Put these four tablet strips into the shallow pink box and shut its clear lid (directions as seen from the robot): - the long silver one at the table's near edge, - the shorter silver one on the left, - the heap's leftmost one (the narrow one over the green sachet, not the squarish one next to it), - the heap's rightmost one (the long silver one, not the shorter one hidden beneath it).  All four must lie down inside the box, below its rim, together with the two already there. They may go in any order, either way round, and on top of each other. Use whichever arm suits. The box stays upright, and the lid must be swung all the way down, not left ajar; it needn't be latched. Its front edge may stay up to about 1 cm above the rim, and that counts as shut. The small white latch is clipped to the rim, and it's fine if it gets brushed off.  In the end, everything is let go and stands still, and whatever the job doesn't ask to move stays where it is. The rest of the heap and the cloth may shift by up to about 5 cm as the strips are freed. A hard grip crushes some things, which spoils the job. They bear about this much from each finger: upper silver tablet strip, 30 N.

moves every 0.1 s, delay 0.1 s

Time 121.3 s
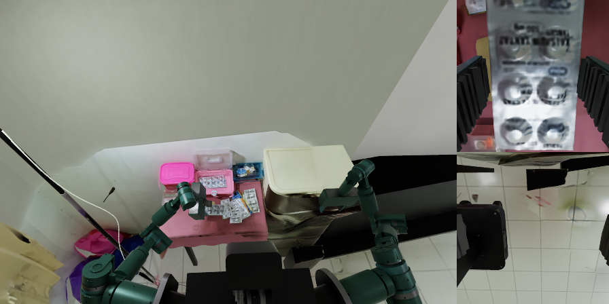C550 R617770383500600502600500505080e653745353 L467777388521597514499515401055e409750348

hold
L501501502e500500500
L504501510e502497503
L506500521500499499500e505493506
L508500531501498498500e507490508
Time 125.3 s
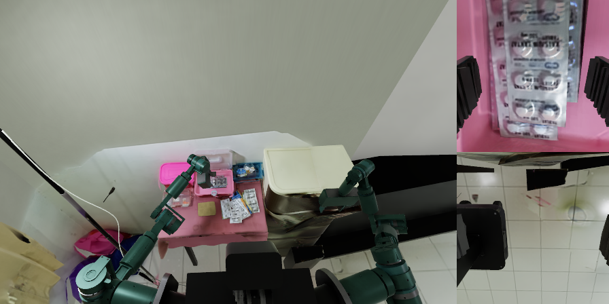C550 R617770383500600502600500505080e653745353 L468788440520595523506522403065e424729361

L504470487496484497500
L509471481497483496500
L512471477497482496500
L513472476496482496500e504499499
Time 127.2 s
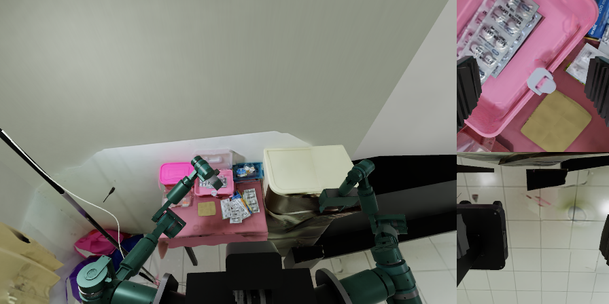C550 R617770383500600502600500505080e653745353 L477771423517595525570506429065e425733358

L508515489497483496500e501509494
L508516488497482496500e500510493
L509516487497482496500e500510493
L510516486497482495500e500510493
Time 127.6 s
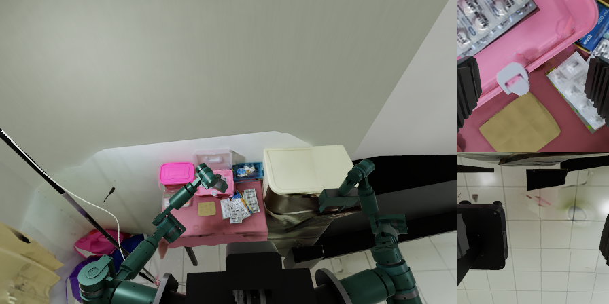C550 R617770383500600502600500505080e653745353 L481777419516595525587498451065e425737356

L509517485497482495500e500510493
L509517485496482496500e501509493
L509516485496483496500e501508493
L510515484497484496500e500509492
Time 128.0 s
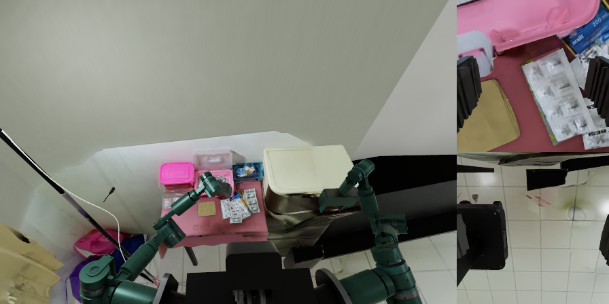C550 R617770383500600502600500505080e653745353 L485784413516595525597490478065e425741353

L509515484497484496500e500509492
L508514485497486496500e500509493
L508512487497487496500e499508494
L507511488497488496500e500506495
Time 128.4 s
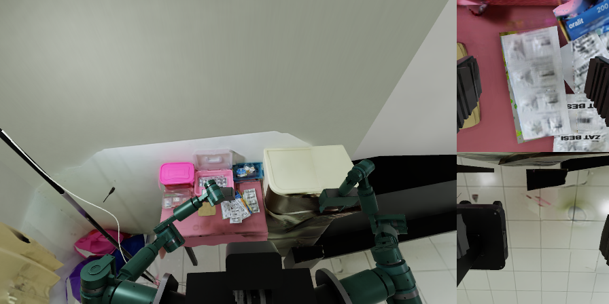C550 R617770383500600502600500505080e653745353 L489790407516596525598483502065e425744350

L506509489498491497500e500506495
L505507491498493498500e500504496
L503505493499494499500e500503497
L502503496500497499500e499502498
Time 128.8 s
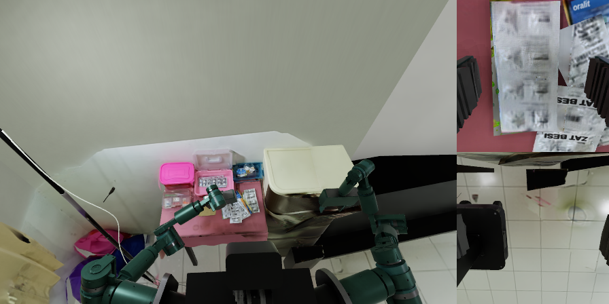C550 R617770383500600502600500505080e653745353 L491794403517596524596479517065e425746348

L501502498e499501499
hold
hold
hold
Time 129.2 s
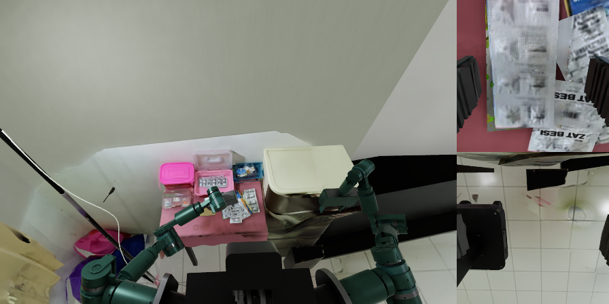C550 R617770383500600502600500505080e653745353 L492794402517595524596478518065e425747347

hold
L499502500
L498504501
L498504501
L498504501
L498505501
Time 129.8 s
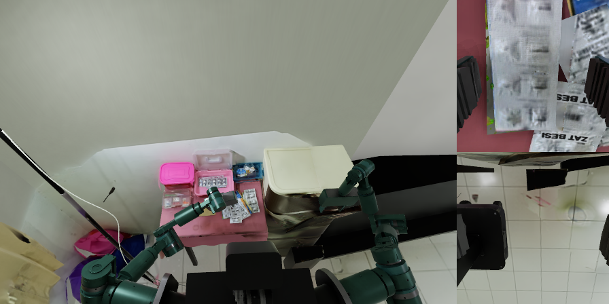C550 R617770383500600502600500505080e653745353 L492795402518595524596478518065e425747347

L498504501e495496505
L498503500e495496506
L499504500
L500504500
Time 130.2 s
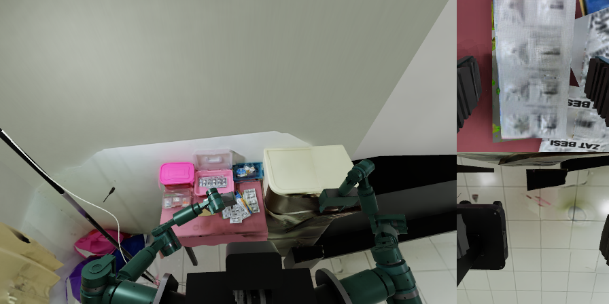C550 R617770383500600502600500505080e653745353 L491798402517595524596478518065e423747348

L500503500
L500503500
L500504500
L500504500
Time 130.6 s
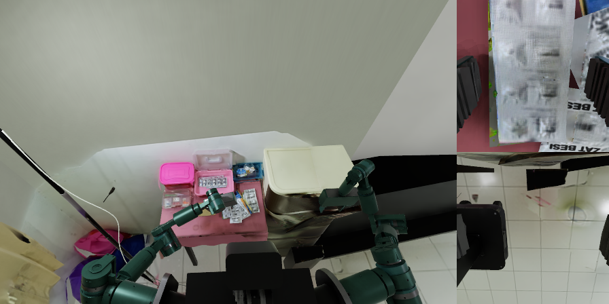C550 R617770383500600502600500505080e653745353 L491799402518595524596478518065e422748348

L500503500e498497504
L500503500e497496504
L499504500
L500500500
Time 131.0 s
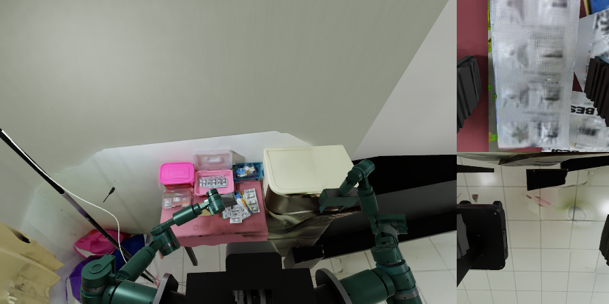C550 R617770383500600502600500505080e653745353 L491799402517595525596478518065e421747348

L500500500
L499501499
L499499499
L499499499
hold
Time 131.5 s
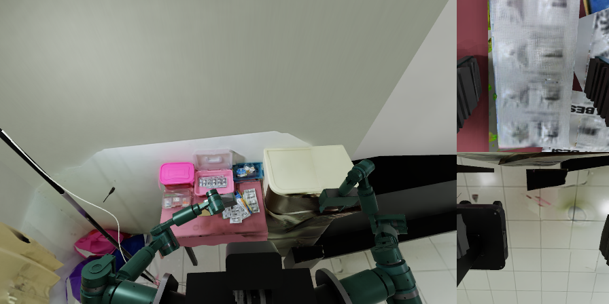C550 R617770383500600502600500505080e653745353 L491799402518595525596477518065e421747348

L500499500
hold
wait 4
L500500500500500502500
L500501500499500503500
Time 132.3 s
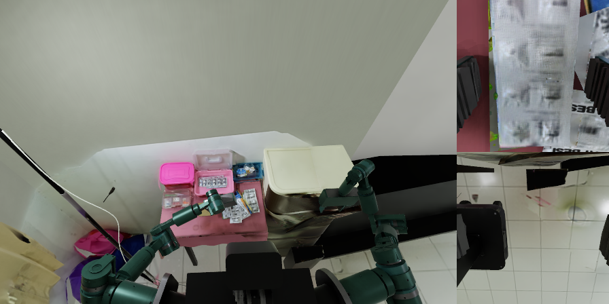C550 R617770383500600502600500505080e653745353 L491799402517595525596478517065e421747348

L501501500499500503500
L500500500500500500500
L500500500500500500500
hold
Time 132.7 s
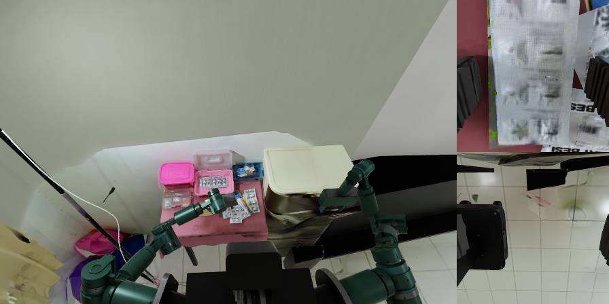C550 R617770383500600502600500505080e653745353 L491800402515596524596480518065e423746349

L500499500
hold
L500500500500500500495
L501500500500500500495
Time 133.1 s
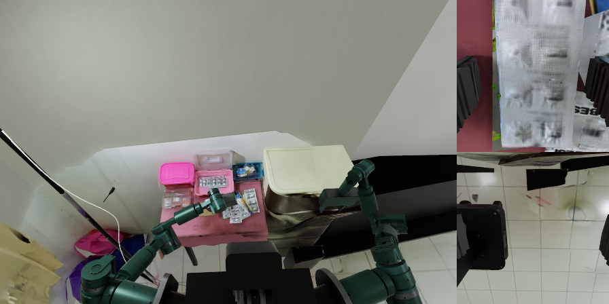C550 R617770383500600502600500505080e653745353 L490800402515596523596481518064e423746349

L500500500500500500494
L500500500500500500494
L500500500500500500494
L500500500500500500494
